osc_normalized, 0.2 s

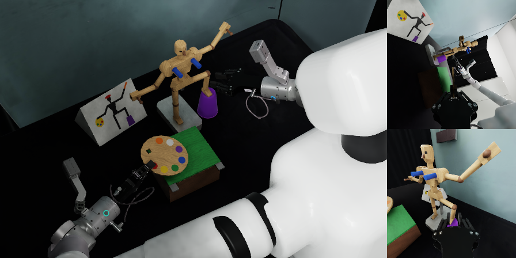R 558 -69 143, 76 61 -25, 64 -77 7, 26. L 390 216 129, 42 -91 -3, -26 -15 95, 5. Camera -246 435 1118, 55 -29 -79, -46 -89 1

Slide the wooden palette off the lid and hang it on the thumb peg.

[0.000, 0.000, 0.000, 0.000, 0.000, 0.000, 0.27, 0.118, -0.007, 0.088, 0.175, -0.261, -0.161, 1.00]
